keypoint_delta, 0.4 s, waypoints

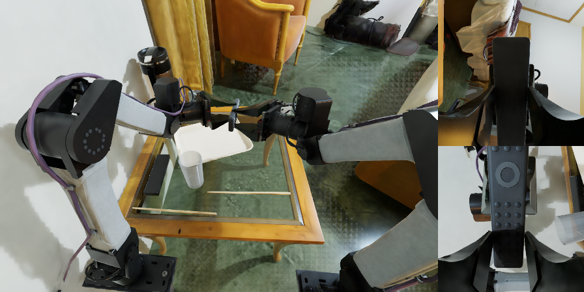R 35 350 436, -79 12 61, -4 97 -26, 40. L 18 362 486, 94 12 32, 4 -97 25, 40. Camera 567, -4 73 69, 100 5 0

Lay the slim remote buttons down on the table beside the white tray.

R499500499503477508501523496 L500498500500518495501484505
